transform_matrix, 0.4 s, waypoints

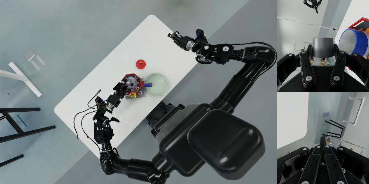R 470 -366 315, 87 0 -50, 49 17 85, 0. L 433 44 333, 25 -95 -19, -28 12 -95, 51. Camera 274 85 1173, 8 -6 -99, -69 -73 -1
right matrix: -0.081 0.495 0.865 0.470 0.986 0.167 -0.003 -0.366 -0.146 0.853 -0.501 0.315; gripper: 0.000
left matrix: -0.927 -0.279 0.251 0.433 -0.293 0.119 -0.949 0.044 0.235 -0.953 -0.192 0.333; gripper: 0.051

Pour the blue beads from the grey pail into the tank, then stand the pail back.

right matrix: -0.081 0.494 0.866 0.469 0.986 0.167 -0.002 -0.366 -0.145 0.854 -0.500 0.315
left matrix: -0.887 0.058 0.458 0.479 -0.364 0.523 -0.771 0.123 -0.284 -0.850 -0.443 0.275; gripper: 0.011
